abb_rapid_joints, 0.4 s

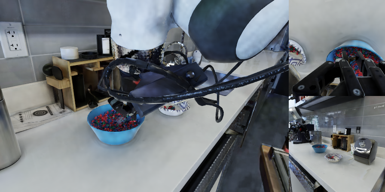R joints 1 -1 24 -131 -33 126 74, 497 133 126, 18 -41 -90, 51 82 -27, 23. Camera 331 472 339, 37 -84 -40, -90 -42 5
MoveAbsJ [1.0,-1.1,23.9,-131.3,-33.0,126.0,74.1], vmax, fine, tool0;
g_MoveTo 22.8;

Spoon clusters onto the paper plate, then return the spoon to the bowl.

MoveAbsJ [1.0,1.3,23.9,-133.7,-37.4,130.6,78.8], vmax, fine, tool0;
g_MoveTo 0.4;
